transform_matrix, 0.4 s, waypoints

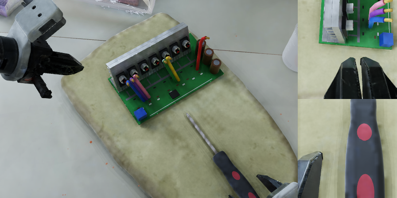R 191 -185 80, 71 52 -48, 59 -81 -2, 53. L 353 94 178, 27 -66 -70, -79 -57 24, 0. Camera 79 -29 682, 40 2 -92, 4 -100 0
right matrix: 0.395 0.585 0.708 0.191 0.267 -0.811 0.521 -0.185 0.879 -0.017 -0.477 0.080; gripper: 0.053
left matrix: 0.555 -0.787 0.271 0.353 -0.485 -0.570 -0.663 0.094 0.676 0.237 -0.698 0.178; gripper: 0.000

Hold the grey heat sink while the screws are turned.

right matrix: 0.387 0.587 0.711 0.200 0.265 -0.809 0.524 -0.206 0.883 -0.014 -0.469 0.139; gripper: 0.054
